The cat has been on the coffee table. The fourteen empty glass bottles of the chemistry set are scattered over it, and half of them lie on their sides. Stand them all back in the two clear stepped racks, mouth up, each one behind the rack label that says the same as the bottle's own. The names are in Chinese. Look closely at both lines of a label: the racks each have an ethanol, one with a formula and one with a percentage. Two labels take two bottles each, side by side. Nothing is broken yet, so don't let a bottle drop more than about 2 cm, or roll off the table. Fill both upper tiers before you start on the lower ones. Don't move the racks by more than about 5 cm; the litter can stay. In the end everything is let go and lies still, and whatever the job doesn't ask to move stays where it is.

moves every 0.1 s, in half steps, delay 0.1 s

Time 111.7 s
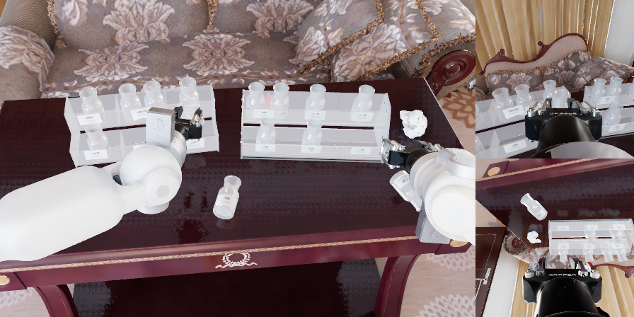C549 R578658396506552585400501507053e633625264 L476671432515535593599500484035e391635313

hold
L503498500
L503498500
L503498500
L503498500
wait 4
L501500511
L499502520
L494510529
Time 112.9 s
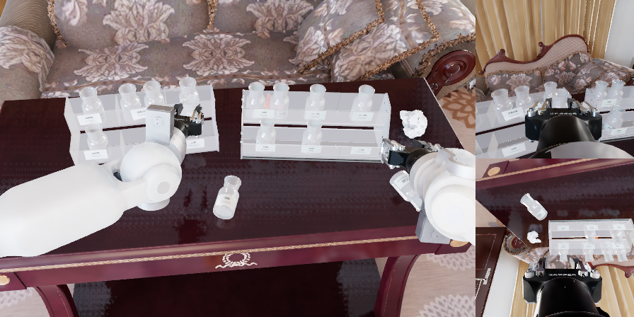C549 R578658396506552585400501507053e633625264 L477671434515534593599499484035e392634314

L491518532e516486512
L493528523e514486512
L492530512
L496544505
L496558502
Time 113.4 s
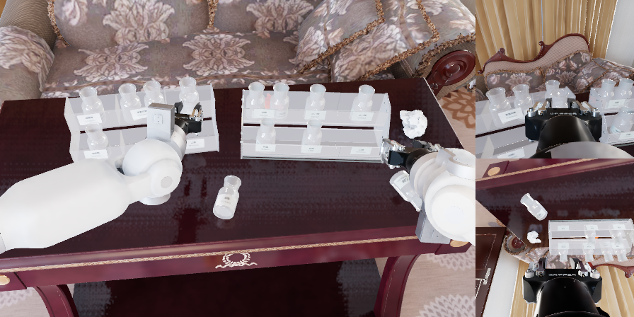C549 R578658396506552585400501507053e633625264 L476677439515534593599499484035e395633316

L497564500
L497560500e513498509
L498546499e515488510
L497532500
L496516502500498503516
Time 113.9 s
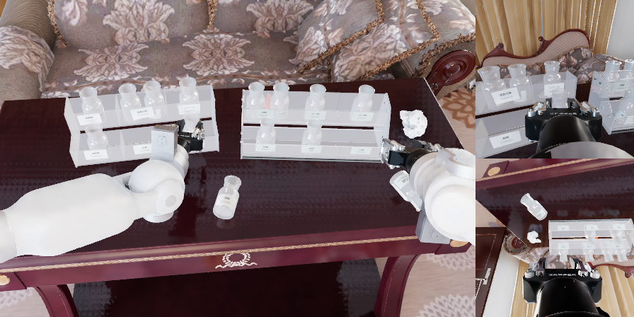C549 R578658396506552585400501507053e633625264 L476689439515534593599499484035e397635318

L497510500499500502516
L500504500500500500514e503488503
L497504500500500500505e503488503
L497504500
L496504499
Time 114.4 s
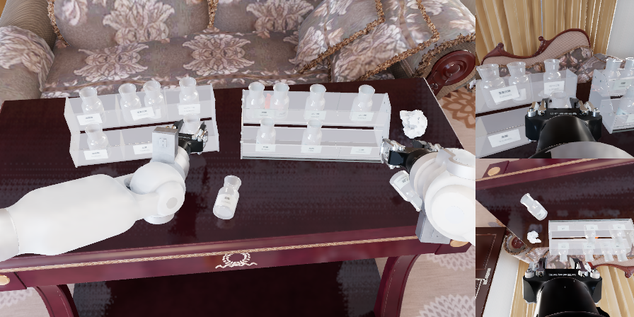C549 R578658396506552585400501507053e633625264 L476690439515534593599500484049e398633318

L497502500
hold
hold
R502496501497500500500 L495482485
R503492500 L493462468500498500500
R518498497488492495500 L483450456497496500500
